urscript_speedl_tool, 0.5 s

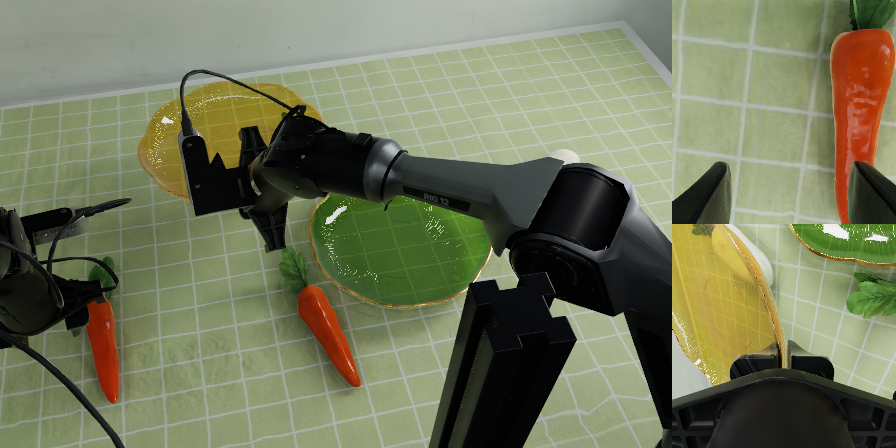R -109 632 580, -33 81 48, 23 57 -79, 6. L -322 666 416, -10 97 23, 94 2 33, 48. Camera 757, 0 76 65, 100 0 0

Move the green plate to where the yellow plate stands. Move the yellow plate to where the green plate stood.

speedl(in_tool([-0.076, 0.006, 0.072, -0.04, -0.15, -0.21]), a=5) # right
rq_move(255) # right
speedl(in_tool([0.001, 0.000, 0.004, 0.00, 0.00, 0.00]), a=5) # left
rq_move(130) # left
